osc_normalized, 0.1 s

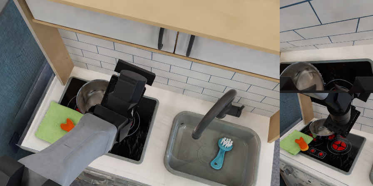R 427 -15 97, 64 21 -74, 0 -96 -27, 39. Camera 159 -163 823, 40 12 -91, 29 -96 0

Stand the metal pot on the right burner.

[-0.003, 0.000, 0.002, 0.003, 0.017, 0.000, 1.00]
